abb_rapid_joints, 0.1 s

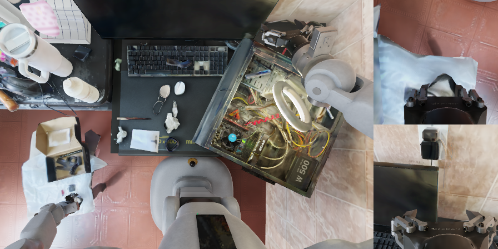R joints -121 -45 67 106 128 -3 29, 657 -221 312, 80 12 -59, 16 -99 1, 102. L joints 97 -33 14 -45 7 -12 11, -66 643 -292, -4 5 -100, -96 -27 3, 51. Camera 295 74 971, 5 -2 -100, 2 -100 2
T_ROB_R: MoveAbsJ [-120.8,-45.2,67.2,105.7,127.8,-3.0,29.3], vmax, fine, tool0;
T_ROB_R: g_MoveTo 101.8;
T_ROB_L: MoveAbsJ [96.5,-33.4,13.8,-44.9,6.9,-12.1,11.3], vmax, fine, tool0;
T_ROB_L: g_MoveTo 51.4;

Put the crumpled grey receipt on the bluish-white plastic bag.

T_ROB_L: MoveAbsJ [96.5,-33.4,13.8,-44.8,6.9,-12.1,11.3], vmax, fine, tool0;
T_ROB_L: g_MoveTo 20.1;
